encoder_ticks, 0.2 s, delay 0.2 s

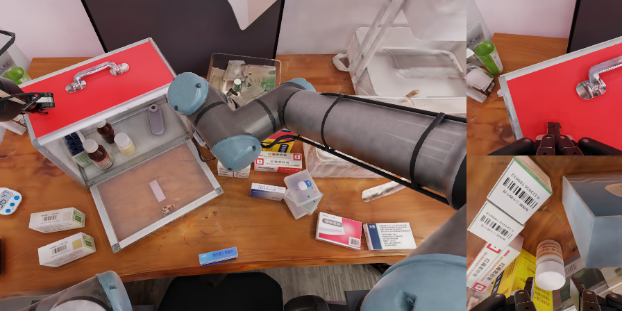R joints 122 -68 105 -127 -122 89, 489 -72 97, 29 -44 -85, 83 55 0, 47. L joints -67 -64 -130 -47 83 -166, 442 383 261, 48 7 -87, 13 -99 -1, 0. Camera 79 -3 753, 45 -3 -89, -3 -100 2
3434,1273,3239,602,661,3058,47,1281,1315,563,1516,2989,161,0

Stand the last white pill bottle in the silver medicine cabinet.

3422,1301,3266,536,661,3038,46,1281,1315,563,1510,2990,161,0
